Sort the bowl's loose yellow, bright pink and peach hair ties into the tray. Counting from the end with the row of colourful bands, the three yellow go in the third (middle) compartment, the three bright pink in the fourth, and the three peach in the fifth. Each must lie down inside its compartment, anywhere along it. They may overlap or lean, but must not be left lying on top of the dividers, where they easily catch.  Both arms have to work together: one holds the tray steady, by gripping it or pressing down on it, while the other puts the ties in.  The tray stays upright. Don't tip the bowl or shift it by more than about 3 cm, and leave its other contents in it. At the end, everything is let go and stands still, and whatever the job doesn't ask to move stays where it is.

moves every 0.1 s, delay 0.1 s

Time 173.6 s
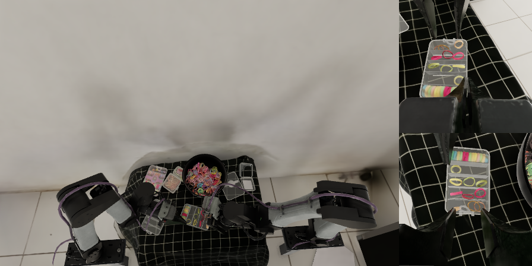C557 R507741309423561518523501597039 L484744303593525474473502404001

R493511502
R491510502
R489508502
R490507502
R493507502
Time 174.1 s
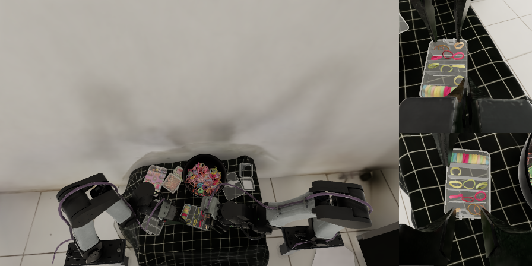C557 R505742309422560518523501597039 L484744303593525474473502404001

R494504502500501497500
R493500502500501497500
R491498503500501497500
R490500504500501496500
R494503503500501495500
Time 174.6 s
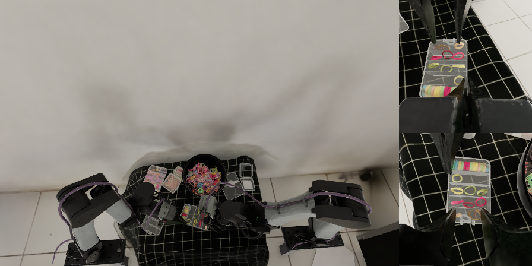C557 R502739310421559518523502597039 L484744303593525474473502404001

R498507502500501494500
R501511501500500494500
R502512501500500494500
R501511501500500494500
R501511501500501494500
